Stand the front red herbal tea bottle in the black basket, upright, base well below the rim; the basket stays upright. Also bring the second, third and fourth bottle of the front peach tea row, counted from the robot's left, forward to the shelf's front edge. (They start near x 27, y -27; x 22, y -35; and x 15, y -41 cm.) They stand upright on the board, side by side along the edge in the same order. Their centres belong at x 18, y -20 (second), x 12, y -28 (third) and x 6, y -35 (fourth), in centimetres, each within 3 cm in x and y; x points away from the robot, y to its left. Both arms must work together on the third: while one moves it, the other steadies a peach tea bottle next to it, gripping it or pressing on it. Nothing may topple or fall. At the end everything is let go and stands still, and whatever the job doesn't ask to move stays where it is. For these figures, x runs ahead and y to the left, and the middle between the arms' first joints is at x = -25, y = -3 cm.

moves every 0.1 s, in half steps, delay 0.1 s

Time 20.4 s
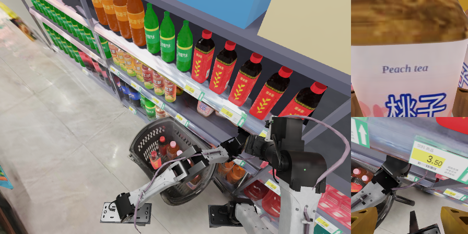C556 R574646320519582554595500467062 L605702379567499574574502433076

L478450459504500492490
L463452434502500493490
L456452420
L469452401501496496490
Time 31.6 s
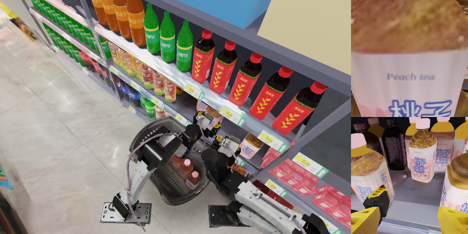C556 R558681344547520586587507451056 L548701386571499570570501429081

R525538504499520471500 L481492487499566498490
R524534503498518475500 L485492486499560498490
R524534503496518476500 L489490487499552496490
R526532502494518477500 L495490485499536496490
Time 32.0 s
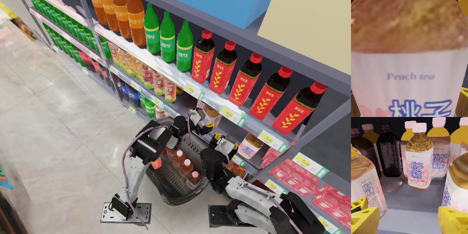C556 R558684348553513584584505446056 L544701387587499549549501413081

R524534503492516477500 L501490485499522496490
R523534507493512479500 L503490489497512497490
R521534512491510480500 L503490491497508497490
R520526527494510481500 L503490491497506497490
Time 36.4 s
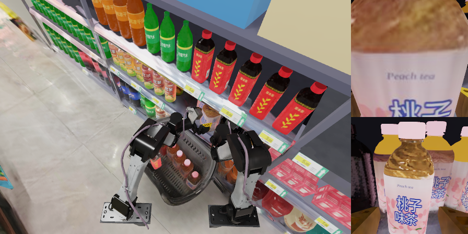C556 R581691380573499569568495427056 L543701386593499536536498407081

R543508540501506508538 L501494497
R539508535502502506518 L501494497
R534508533 L499494498
R532510532 L499494498
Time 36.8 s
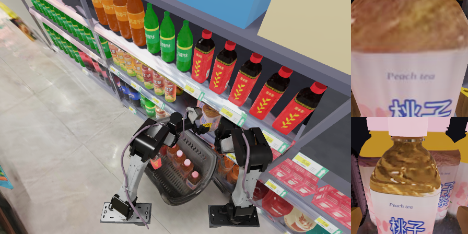C556 R590692388577501564564496423093 L543701386593499536536498407081

R529510530 L499494498
R527508529 L499494498
R523508526 L500494500
R514506516499498504494 L500494500
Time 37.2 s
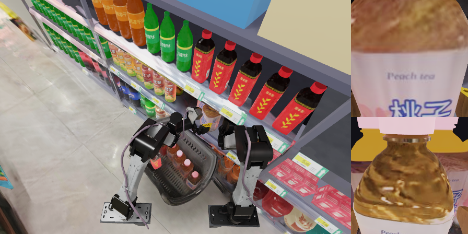C556 R595693392577501564564497423093 L543701386593499536536498407081

R505506509499498504494 L500496500
R499504504 L501494502
L501494502
L501494502
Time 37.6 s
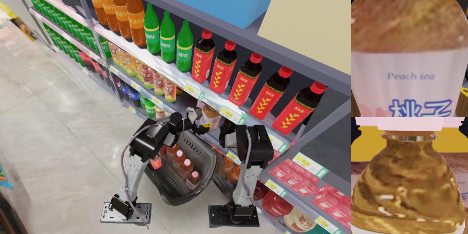C556 R597693394576502565565496424088 L543701386593499536536498407081

L501494502
R502502499501500502492 L501494502
R502500499503500501492 L501494502
R502500499500500500484 L501496502
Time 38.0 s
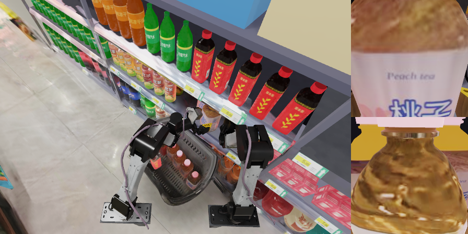C556 R597694394576503565565497424082 L543701386593499536536498407081

R502500499500500500484 L500494500
R501500497500500500484 L500496500
R501500497500500500492 L501496502
R501500497500500500492 L501496502
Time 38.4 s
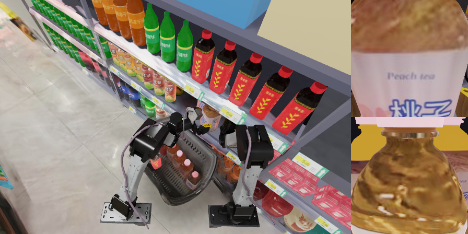C556 R597694394576503565565497424079 L543701386593499536536498407081

R480484485504492501492 L501496502
R461470471509484501490 L501496502
R444470458509478501490 L501496502
R432470455506474500490 L501496502
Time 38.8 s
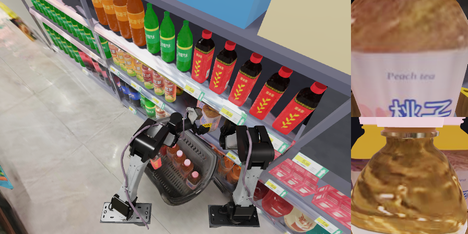C556 R596694393574503567567497426079 L543701386593499536536498407081

R430472449508480499490 L501496502
R435472444508488499490 L501496502
R437472437508492499490 L501496502
R440472434509496501490 L501496502
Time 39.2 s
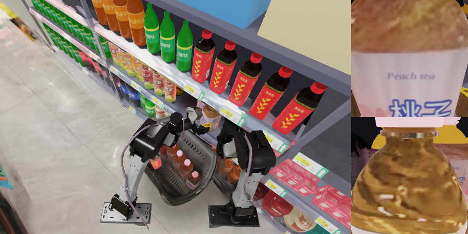C556 R586694385566503575575498434079 L543701386593499536536498407081

R445474430507498502490 L501496502
R451472428509500501490 L501496502
R454474427509500501490 L501496502
R457474428508502499490 L501496502
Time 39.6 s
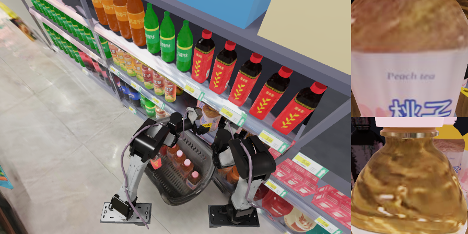C556 R576694376563504578578498437079 L543701386593499536536498407081

R467474439508500499490 L499496503
R477474451509500501490
R490474465509502501490 L499496503
R496474476509502501490 L499496503
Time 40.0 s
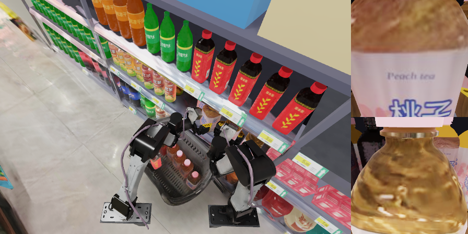C556 R571694368560503580580498440079 L543701386593499536536498407081

R498472482509504501514
R499472484509504501514
R499476484506504500510
R501486485
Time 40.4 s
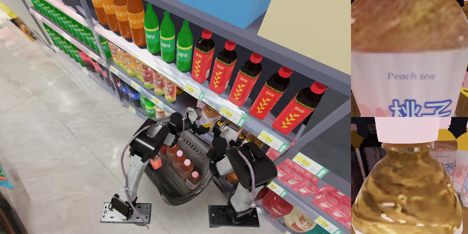C556 R570692368560502580580500440091 L543701386593499536536498407081

R501488485
R501488485
R490492470497502499500
R479496456495500497500
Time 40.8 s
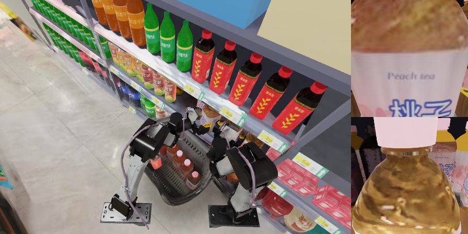C556 R570691368560501580580501439091 L543701386593499536536498407081

R468492435494498500500 L500496500502500499514
R466492423494500500500 L500496500502500499513
R475482426497502505500 L481476487506500498509
R487482435496504508500 L460484475504500499500
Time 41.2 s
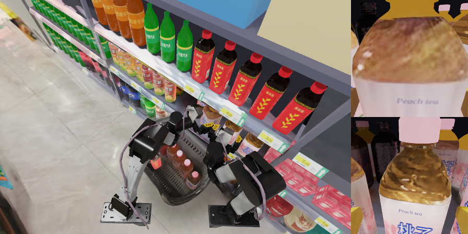C556 R563690360556505583583496444091 L544694385593494535535501406093

R493468454502504512500 L435510469
R491452467510504518500 L419536472487500506500
R493454473508502516500 L410552482484500508500
R492454477508502516500 L410554484482500508500
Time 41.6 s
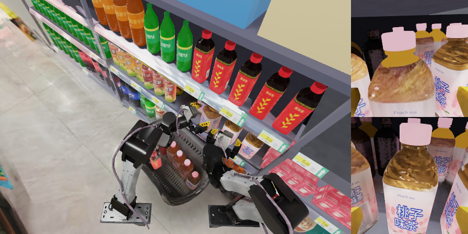C556 R560688354555511583584493446091 L537684380593488534535506406093

R490462478506500517500 L430558486482500508500
R487468481503496516500 L447558488482502508500
R487470481501496516500 L470562493484502508500
R487468481499496517500 L480564496484502508500
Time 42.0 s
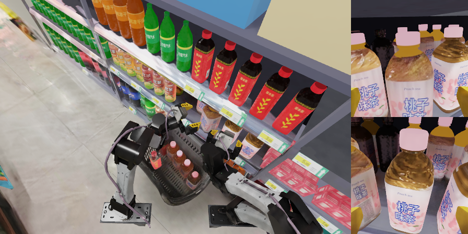C556 R559685351553518583585493448091 L525683378593489535536504407093

R485470486501496516500 L487562498485500507500
R486472490505498515500 L485562501484498510500
R488480496506498513500 L486564503484498510500
R492484496507500508500 L486562503486498509500
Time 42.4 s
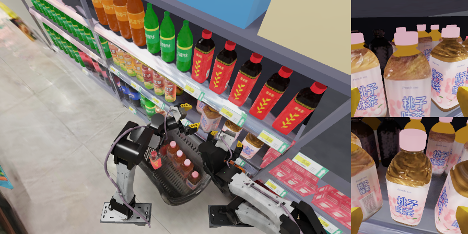C556 R558682348551524583586494449091 L525683377593489534534503406093

R492484496506500506500 L487564504486498509500
R494486496506500504500 L487564504486498509500
R495484497508500504500 L485564505486498509500
R497486497505500503500 L485564505486498509500
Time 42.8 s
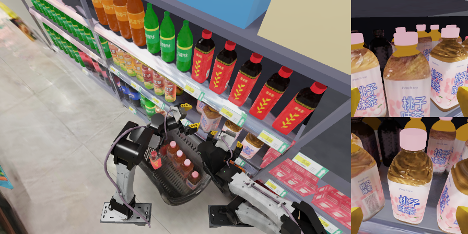C556 R558682348550525583586496449091 L525683377593489534534503406093

R497486497 L487564504486498509500
R497486497 L485564505486498509500
R495486497 L485564505486496509500
R495486497 L487564504486496509500
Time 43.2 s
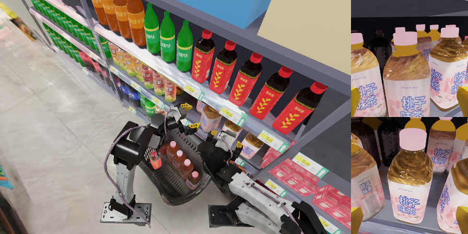C556 R557682348550525583586496449091 L525683377594489533534503406093

R497488497 L485564505486496509500
R499490498 L487564504486498509500
R499490498 L487564504486498509500
R499490498 L487564504486498509500
R499490498 L485564505486496509500
R499490498 L485564505486496509500
R499490498 L485564505486496509500
R499490498 L487564504486496509500
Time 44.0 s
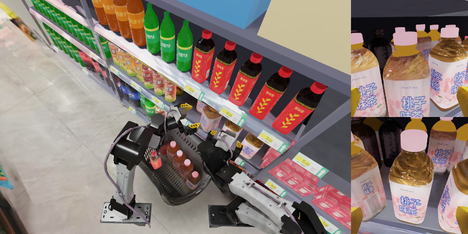C556 R557682348550525583586497449091 L525683377594489533534503406093

R499492498 L487564504486498509500
R501494497 L489558506487498506500
R503496497 L489556506487498506500
R503496497 L491556505487498506500
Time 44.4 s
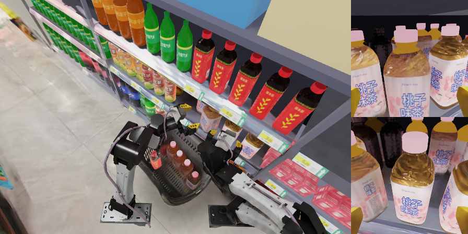C556 R557681348549525584587498450091 L525684377594489534534503406093

R503496497 L491556505487498506500
R504498499 L491556505487498506500
R504498499 L491556505487498506500
R504498499 L491556505487498506500
R504498499 L493552504487498506500
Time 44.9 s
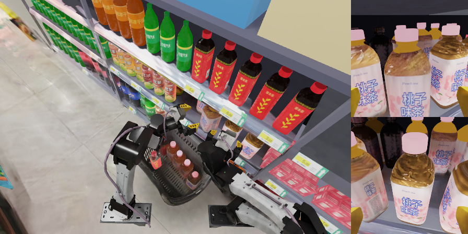C556 R557681348549525584587499450091 L524685377593490534535502406093

R504498499 L496540501491500505500
R504498499 L498520501
L501514502
L501514502
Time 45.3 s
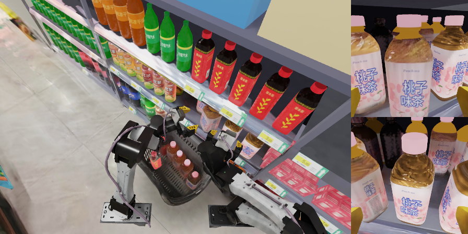C556 R557681348549524584586498450091 L523689378593493535535499406093

L501514502
L501514502
L501514502
L501510502
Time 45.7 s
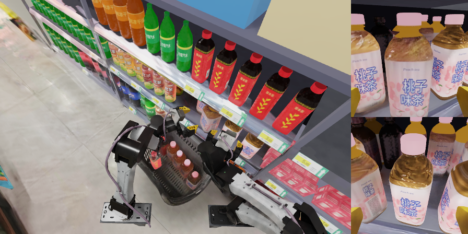C556 R557680348550524583586498449091 L523689378593493535535499406093

L501506502
L501506502
L501506502
L501506502
L501504502
hold
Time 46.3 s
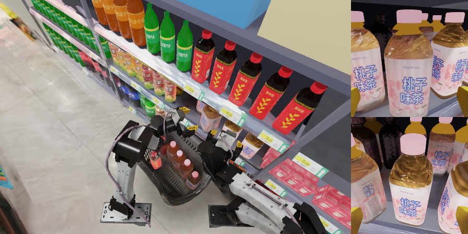C556 R557680348550524583586498449091 L523690378593494535535498406093

hold
hold
hold
hold
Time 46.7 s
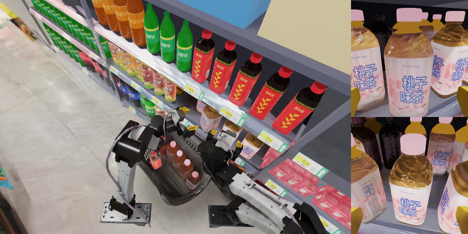C556 R557680348550524583586498449091 L523691378594494535535498406093

hold
hold
hold
hold
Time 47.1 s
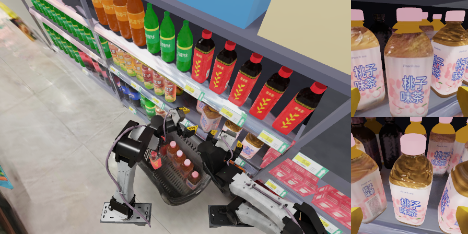C556 R557680348550524583586498449091 L523691378594494535535498406093

hold
hold
hold
hold
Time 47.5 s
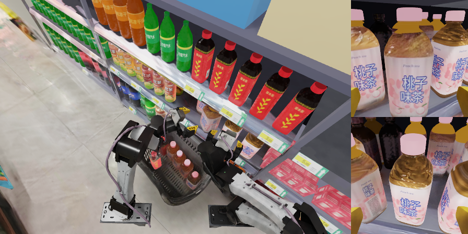C556 R557680348550524583586498449091 L523691378594494535535498406093

done
